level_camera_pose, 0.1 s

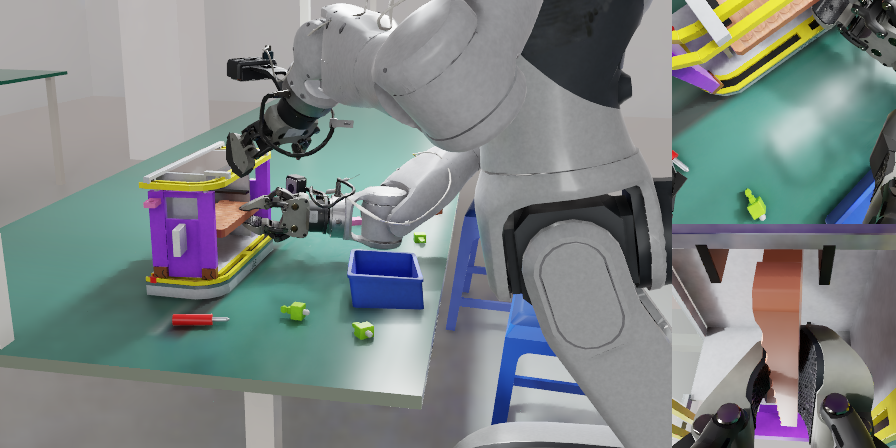R -159 361 1266, -100 -5 -6, -5 100 -1, 14. L -107 236 1123, -46 70 55, 76 -1 64, 102. Camera 452, 0 29 96, 100 0 0
R460590566400495494495600499014 L473559531454570555576499564102

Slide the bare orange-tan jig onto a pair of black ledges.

R458591567400494493494600499000 L473559531454570555577499564102
